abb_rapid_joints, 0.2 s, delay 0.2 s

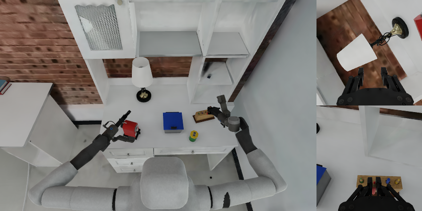R joints 59 78 -60 -98 85 33 -3, 569 -353 195, 81 24 -54, 28 -96 0, 7. L joints -53 85 64 -125 35 8 -13, 500 197 248, 86 -45 -24, 2 51 -86, 34. Camera -96 25 1195, 57 -2 -82, -2 -100 1
T_ROB_R: MoveAbsJ [59.3,77.7,-60.1,-98.3,85.1,33.1,-2.9], vmax, fine, tool0;
T_ROB_R: g_MoveTo 7.3;
T_ROB_L: MoveAbsJ [-52.8,84.6,64.0,-125.1,34.6,7.8,-12.6], vmax, fine, tool0;
T_ROB_L: g_MoveTo 34.4;

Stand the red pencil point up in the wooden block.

T_ROB_R: MoveAbsJ [59.9,72.1,-60.8,-91.1,82.3,32.9,-2.6], vmax, fine, tool0;
T_ROB_R: g_MoveTo 0.0;
T_ROB_L: MoveAbsJ [-51.2,88.8,64.3,-123.9,19.6,9.4,-14.3], vmax, fine, tool0;
T_ROB_L: g_MoveTo 35.5;
